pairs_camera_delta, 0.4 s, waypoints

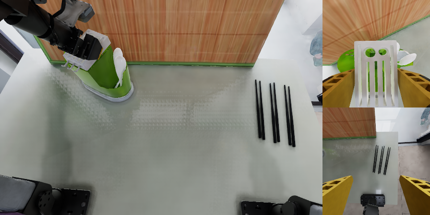R 365 -80 284, 3 -2 100, 100 5 -3, 93. L -220 -176 472, 24 0 97, 88 41 -22, 76. Camera 543, -3 -43 -90

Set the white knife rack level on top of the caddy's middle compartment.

R: rotation rx=+0.0 ry=-0.1 rz=+0.0 | L: position x=-2 y=+2 z=+11 rotation rx=-1.4 ry=-0.4 rz=-0.4 grip=+13
